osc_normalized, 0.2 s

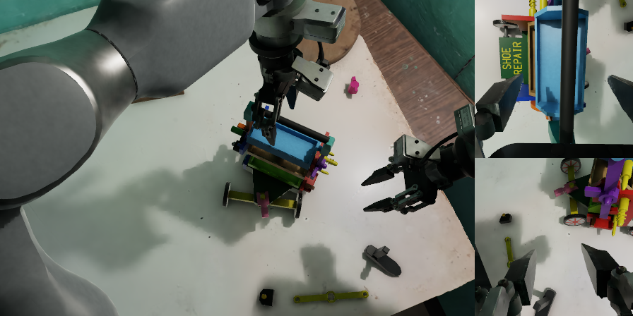R 387 -73 192, -15 58 -80, 98 -2 -19, 48. L 487 84 246, -26 -16 -95, -91 38 19, 83. Camera 183 140 922, 33 2 -94, 6 -100 0

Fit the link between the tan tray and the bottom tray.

[-0.136, 0.021, -0.102, -0.137, -0.059, 0.044, -0.05, -0.003, -0.002, -0.003, -0.015, 0.007, 0.009, -0.90]
